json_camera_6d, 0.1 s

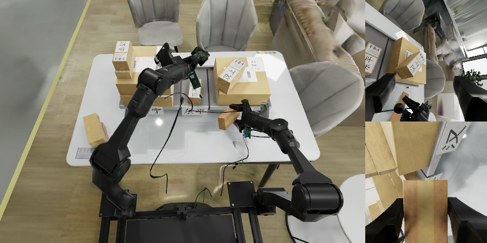R 223 -32 875, -53 -29 80, 22 86 46, 56. L 48 -193 687, 58 -41 70, 59 -38 -71, 83. Camera 954, -1 -50 -87
{"right": {"position": [0.223, -0.032, 0.875], "rotation": [0.821, -0.414, 0.393, 0.217, 0.863, 0.456], "gripper": 0.056}, "left": {"position": [0.048, -0.193, 0.687], "rotation": [-0.558, -0.829, -0.025, 0.593, -0.378, -0.711], "gripper": 0.083}}

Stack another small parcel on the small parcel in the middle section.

{"right": {"position": [0.199, -0.043, 0.845], "rotation": [0.806, -0.345, 0.481, 0.076, 0.866, 0.495], "gripper": 0.045}, "left": {"position": [0.060, -0.163, 0.697], "rotation": [-0.562, -0.814, 0.147, 0.541, -0.497, -0.678], "gripper": 0.084}}
